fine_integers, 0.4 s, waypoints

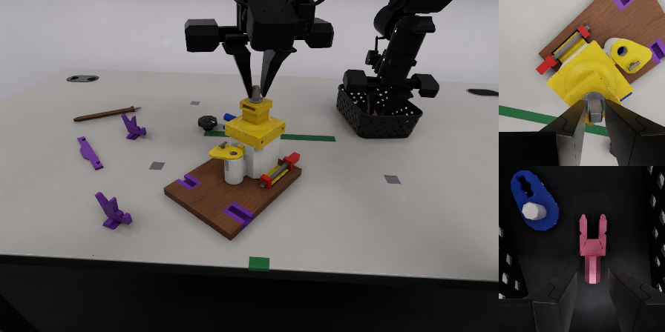R 486 -289 29, 13 0 -99, -8 -100 -1, 28. L 276 -1 156, 1 0 -100, -23 97 0, 19. Camera -110 -2 301, 80 2 -60, 4 -100 2
48591,-28926,2904,-31305,1301,-2059,2826,27578,-122,15607,-3654,31139,-41,1923

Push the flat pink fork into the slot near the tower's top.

48748,-28919,1876,-31290,1246,-2112,2741,27574,-121,15598,-3655,31139,-41,1869
